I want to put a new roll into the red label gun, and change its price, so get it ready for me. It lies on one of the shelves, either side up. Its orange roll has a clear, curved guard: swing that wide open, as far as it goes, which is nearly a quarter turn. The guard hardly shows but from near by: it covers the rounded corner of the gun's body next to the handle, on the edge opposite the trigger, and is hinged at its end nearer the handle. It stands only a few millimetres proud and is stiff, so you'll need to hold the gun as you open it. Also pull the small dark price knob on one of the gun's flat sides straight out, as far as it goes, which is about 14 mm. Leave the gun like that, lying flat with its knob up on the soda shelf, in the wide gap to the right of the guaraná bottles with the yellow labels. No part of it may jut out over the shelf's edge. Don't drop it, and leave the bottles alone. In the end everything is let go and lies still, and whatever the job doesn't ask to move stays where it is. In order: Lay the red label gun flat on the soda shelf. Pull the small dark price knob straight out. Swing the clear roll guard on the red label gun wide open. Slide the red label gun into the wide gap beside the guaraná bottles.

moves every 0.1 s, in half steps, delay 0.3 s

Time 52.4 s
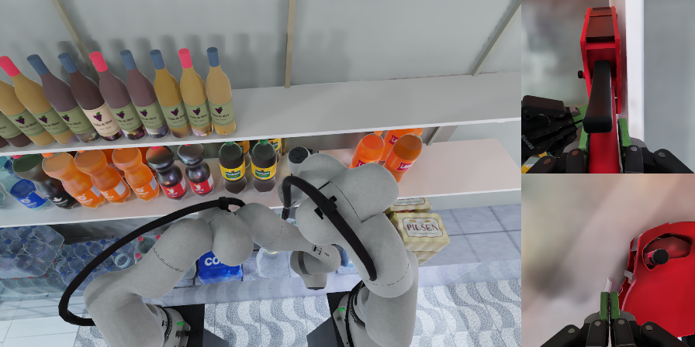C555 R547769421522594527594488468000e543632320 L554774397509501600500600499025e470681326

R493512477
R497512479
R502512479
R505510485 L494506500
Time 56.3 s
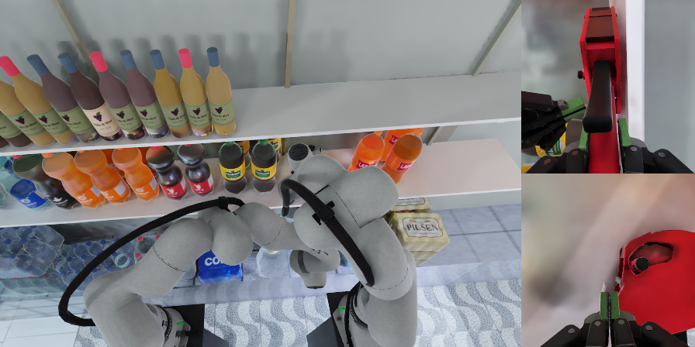C555 R552764427524592531592489462000e542632319 L553774398509501600500600499025e470682327

R492552518 L504508496
R487554512 L504508496
R485540513 L503506497
R488526514 L500504497
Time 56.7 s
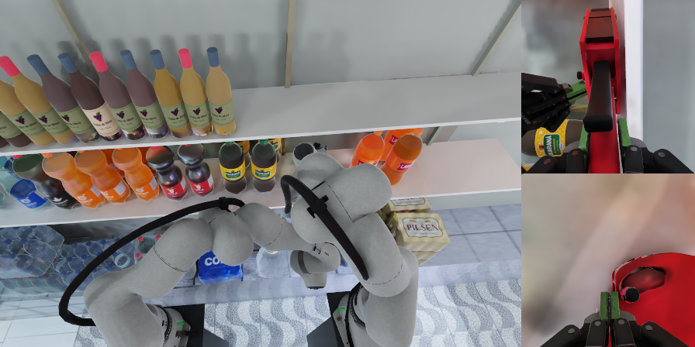C555 R555768430525591533591490460000e540635323 L554775398509501600500600499025e470682326

R484522501497498500500
R479516492497496500500
R474512483494496500500
R470510476492496500500
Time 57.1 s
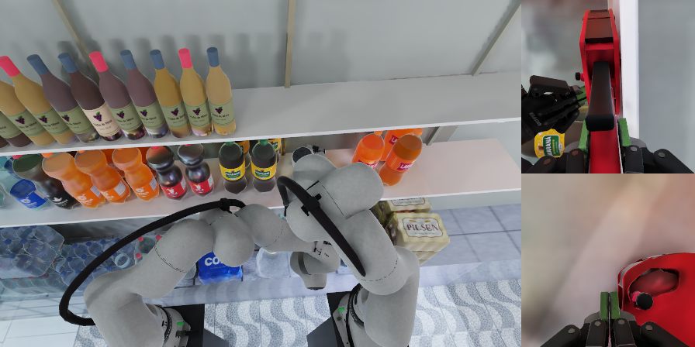C555 R554771430525591534591490460000e538637324 L554775397509500600500600500025e471683326

R468508470492496500500
R463504466492496500500
R462504458489492499500
R461504451486490499500
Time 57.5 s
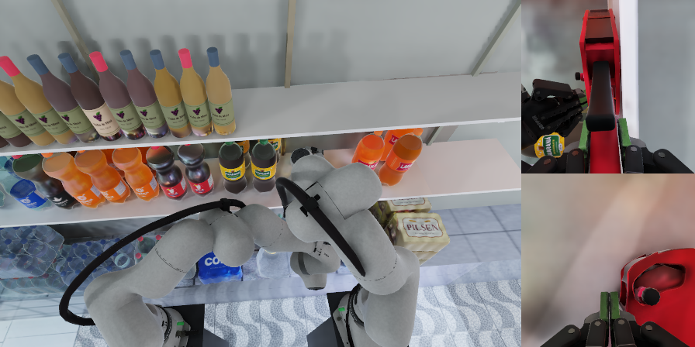C555 R552772429525591533592489462000e538638324 L554775397510500600500600500025e471683326

R462504446486488499500
R462504443486488499500 L497498503
R465504440489488499500 L497498503
R466502442490488501500 L497498503
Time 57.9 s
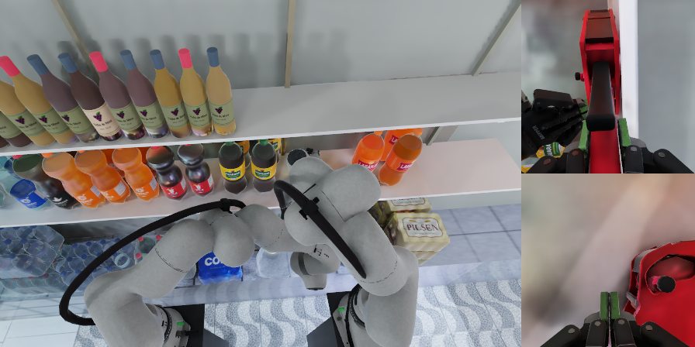C555 R548772427524592532593487466000e537637322 L554775397510500600500600500025e471683326

R470500449493490501500 L497498503
R475496455496492501500 L497498503
R478494458496492501500 L497498503
R481494461497492503500 L497498503
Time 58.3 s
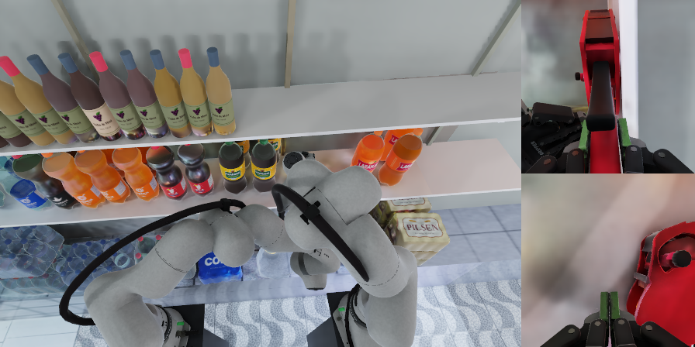C555 R544773421523593530595486472000e537636320 L554775397510500600500600500025e471683326

R483494469499494501500 L497498503
R487494477 L497498503
R490494482 L497498503
R491494484
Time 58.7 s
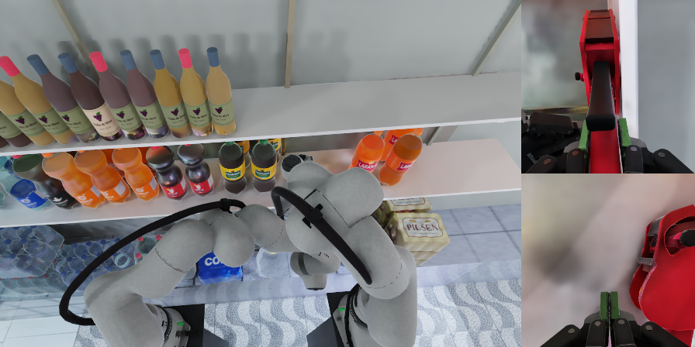C555 R542774417522593529595485474000e537635318 L554775397510500600500600500025e471683326

R496490496
R501486504
R506478513
R510470520
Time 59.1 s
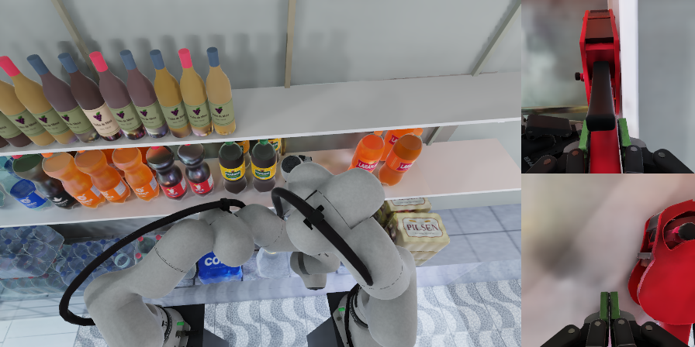C555 R542773417522593529596485475000e538634317 L554776398509500600500600500025e471683326

R512460519497500503500 L503498497500500500528
R510452518 L503498494500500500528
R511446509494500505500 L503498494500500500528
R508444503495502507500 L502498496500500500520
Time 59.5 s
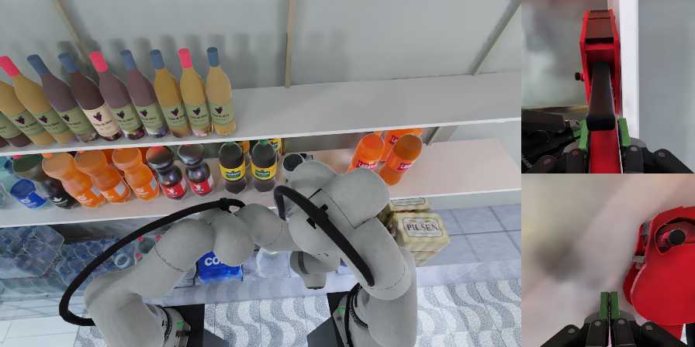C555 R544770419521593530596486475000e540632317 L553775398509500600500600500025e471683326

R512450486495504510540 L500498497501500501511
R514460471494506511540
R516472456492506512540 L488498481
R518478449492508512536 L478498463
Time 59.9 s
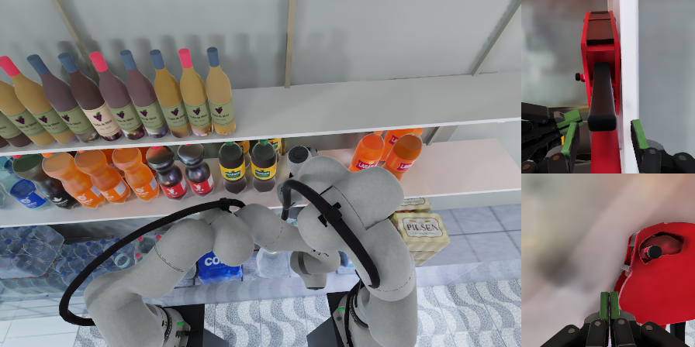C555 R546762421519594529596488474002e545628315 L554775398509501600500600499054e471683326

R518480446492508515528 L467498446
R515480446492510515518 L459496434
R510484440494510514510 L447492421
R506488435494510514500 L435490413
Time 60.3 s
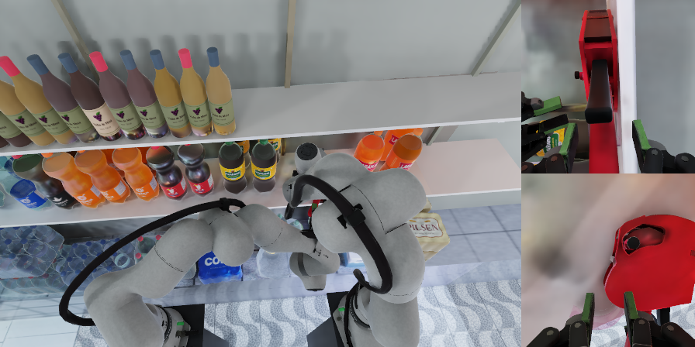C555 R550759415515595527596493471038e553623312 L552776395509501600499600499054e471682326

R495496429495508513500 L425488406
R490502426495506510500 L421486401
R484508426498506507500 L419484401e504448472
R480512427498504507500 L419482401e507450469
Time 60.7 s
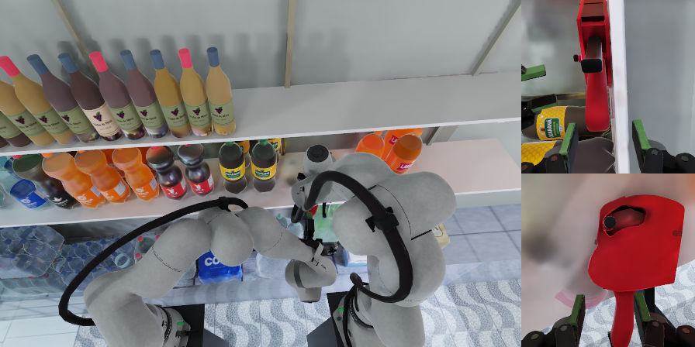C555 R554757407512596524595497469048e563619308 L544777383508501600499600499054e471678325

R479512430501504504500 L444480429
R482508435e462498440 L468478459
R491496463507504499500 L487480482
R503486489509502495500 L494484497
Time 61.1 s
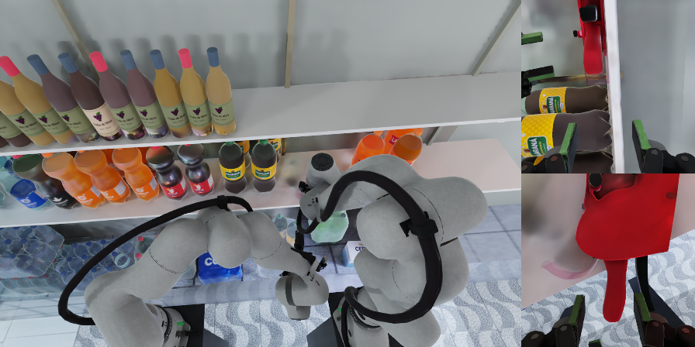C555 R551760393507598520595499468048e570616303 L532777368509502600498600499054e471673323

R512480511510502493500 L497486500
R513480518510502496500 L497490500
R510482518509502498500 L499494499
R508484515509502498500 L499496499
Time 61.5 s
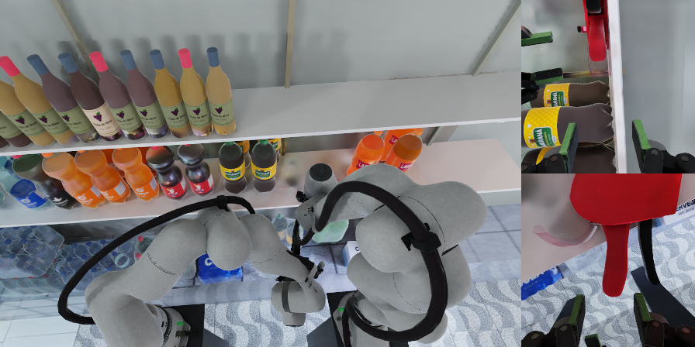C555 R550761388508598520594499467048e568616300 L531776367509501600499600499054e471671322

R505488512506500497500
R503490506
R501494501
R500498500
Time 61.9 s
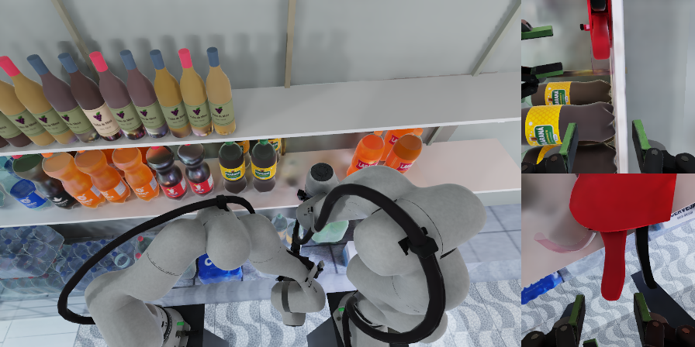C555 R551759390508597522594500466048e566616298 L531775367509500600499600500054e471671321

hold
hold
hold
hold
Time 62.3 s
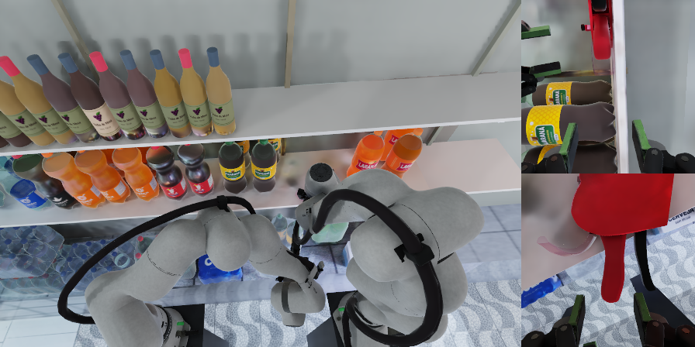C555 R551758390509597524594499467048e565616297 L531775367509500600499600500054e471671321

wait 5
R504528502500508500500
R510552502500516500500
R508550503501518501500e500510562
R505556506501520504500e478518563
R502556509501520504500
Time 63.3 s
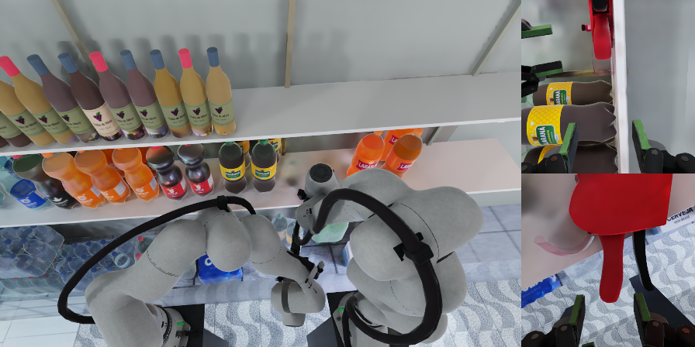C555 R552762390511597523594498465048e565617300 L531775367509500600499600500054e471671321

R501550510501518501500e452524549
R499548511501514499500e448526544
R502544514502510496500
R502538517502506496500
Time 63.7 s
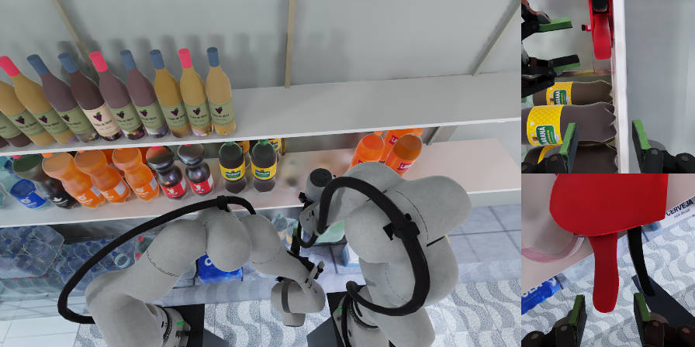C555 R553768389509597522591500459048e563618306 L531775367509500600499600500054e471671321

R502528517502504496500
R501522518
R498520518
R498522518
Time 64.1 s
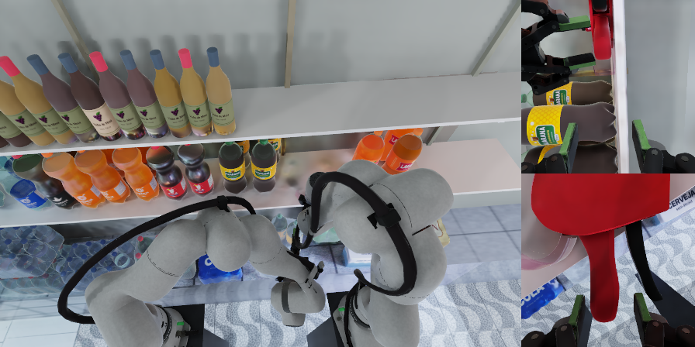C555 R553773389511597521589500455048e560621311 L531775367509500600499600500054e471671321

R498524518
R498520518
R498516518
R496510517
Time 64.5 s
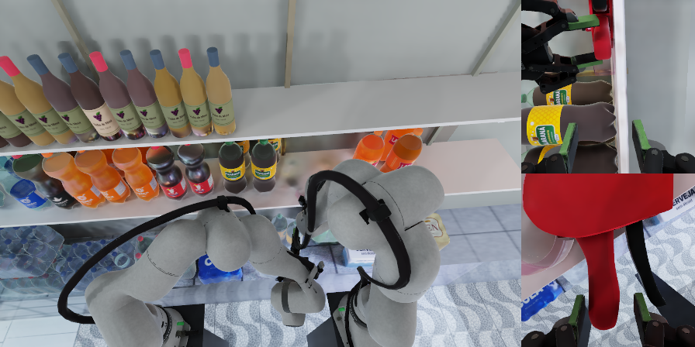C555 R553776389511597520589500454048e558622314 L531775367509500600499600500054e471671321

R496506517
R495504515
R495504515
R496504514
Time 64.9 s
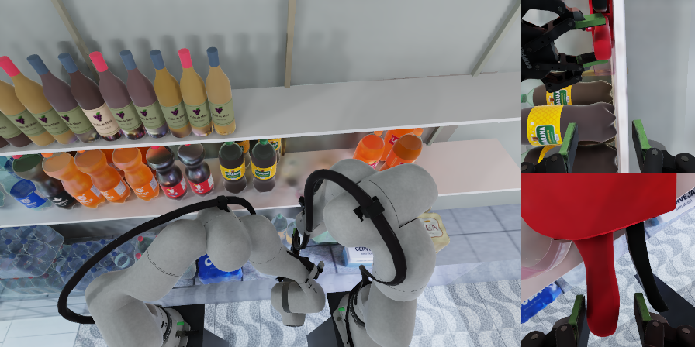C555 R554777390511597521589499454048e556623315 L531775367509500600499600500054e471671321

R498504510
R500504506
hold
hold
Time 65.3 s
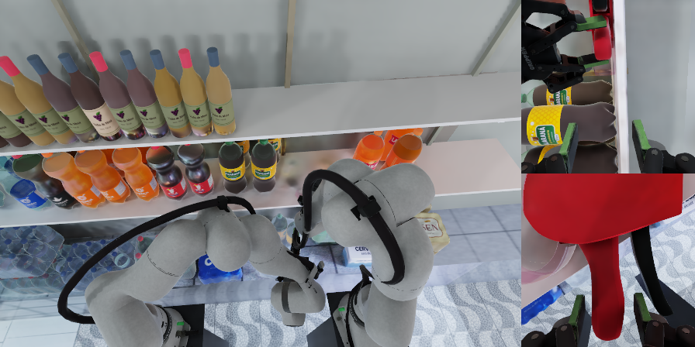C555 R553777391512597521589499455048e555624316 L531775367509500600499600500054e471671321

hold
hold
hold
hold
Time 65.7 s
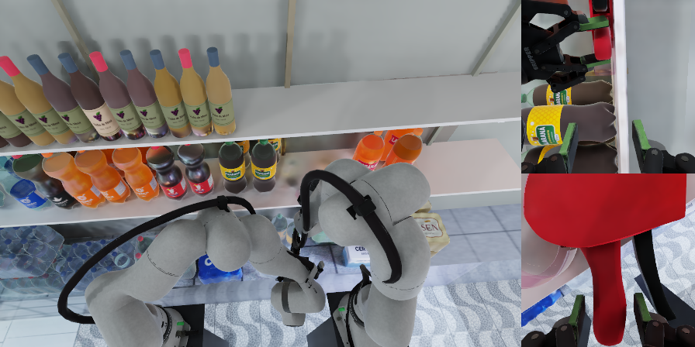C555 R553777392512597522589499455048e554624316 L531775367509500600499600500054e471671321

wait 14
R502500496500500500460
R502500496500500500460
R502500496500500500460
R501500499500500500465
R501500499500500500471
R501500499500500500471
